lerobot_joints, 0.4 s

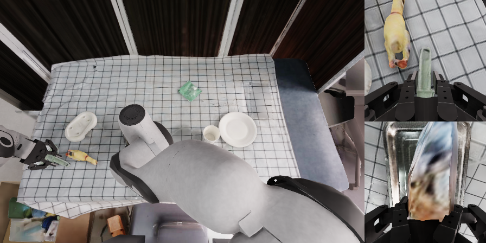R joints 28 23 13 -122 -2 146 -23, 428 138 95, -3 6 -100, 35 -93 -7, 40. L joints 61 30 -20 -123 0 134 105, 388 545 29, -11 -33 -94, -95 31 0, 25. Camera 222 -24 885, 39 2 -92, 4 -100 -1
{"right_j1.pos": 28.3, "right_j2.pos": 23.1, "right_j3.pos": 12.6, "right_j4.pos": -122.4, "right_j5.pos": -2.3, "right_j6.pos": 146.1, "right_j7.pos": -23.4, "right_grip.pos": 47, "left_j1.pos": 61.1, "left_j2.pos": 29.8, "left_j3.pos": -20.0, "left_j4.pos": -123.3, "left_j5.pos": 0.0, "left_j6.pos": 134.0, "left_j7.pos": 105.3, "left_grip.pos": 29}

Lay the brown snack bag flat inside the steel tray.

{"right_j1.pos": 30.9, "right_j2.pos": 32.5, "right_j3.pos": 10.6, "right_j4.pos": -118.0, "right_j5.pos": -6.3, "right_j6.pos": 150.7, "right_j7.pos": -19.9, "right_grip.pos": 47, "left_j1.pos": 60.2, "left_j2.pos": 31.8, "left_j3.pos": -19.6, "left_j4.pos": -120.3, "left_j5.pos": 2.2, "left_j6.pos": 133.1, "left_j7.pos": 106.3, "left_grip.pos": 0}
